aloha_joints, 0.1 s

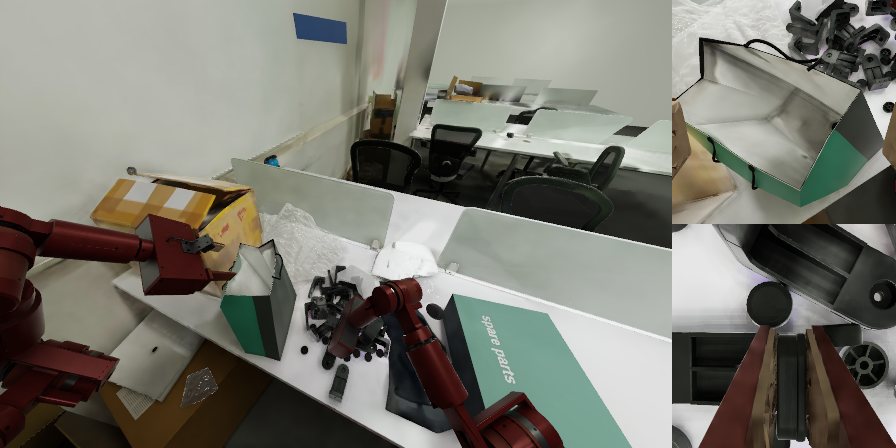R joints 154 -105 -107 -60 18 92 -44, 521 -7 38, 14 36 -92, 94 -35 1, 9. L joints 8 76 -57 -116 -53 110 -6, 541 247 341, 52 -42 -74, -79 -56 -23, 74. Base. Camera 226 -1 702, 78 0 -62, 1 -100 2
[0.143, 1.325, -1.003, -2.033, -0.922, 1.923, -0.109, 1.00, 2.680, -1.836, -1.868, -1.042, 0.318, 1.601, -0.762, 0.12, 0.000, 0.000, 0.000]

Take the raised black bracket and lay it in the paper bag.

[0.143, 1.325, -1.003, -2.033, -0.922, 1.923, -0.109, 1.00, 2.685, -1.836, -1.868, -1.044, 0.318, 1.610, -0.763, 0.00, 0.000, 0.000, -0.001]
